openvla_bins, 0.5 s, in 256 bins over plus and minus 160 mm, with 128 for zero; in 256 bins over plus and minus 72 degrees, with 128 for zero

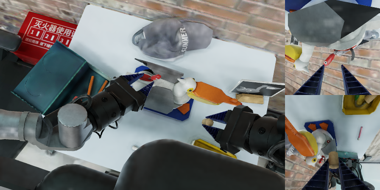R 182 76 664, -43 -7 90, -44 88 -14, 22. L 13 -47 749, 64 -44 63, -72 -62 30, 42. Camera 872, 0 -26 -97

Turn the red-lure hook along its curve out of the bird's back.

128 128 128 128 128 128 0 131 128 129 129 127 128 103
